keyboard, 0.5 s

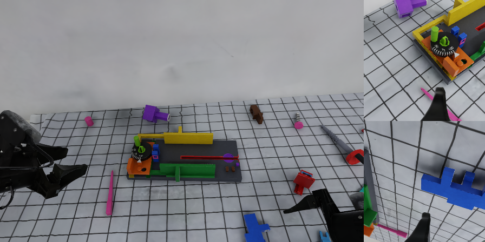R 215 481 141, -56 81 18, 16 32 -93, 82. L -235 372 250, 49 63 60, 78 -1 -63, 61. Camera 577, -3 72 69, 100 4 0

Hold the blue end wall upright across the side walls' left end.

L> x1
